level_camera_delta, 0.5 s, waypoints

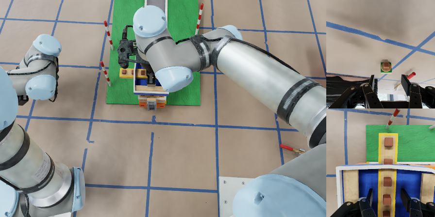R -29 736 441, -2 99 15, 3 -15 99, 59. L -547 833 401, -67 71 -21, 30 0 -95, 59. Camera 900, 1 92 39, 100 -1 0

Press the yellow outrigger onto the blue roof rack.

R501479495499500499501 L500500500500500500501
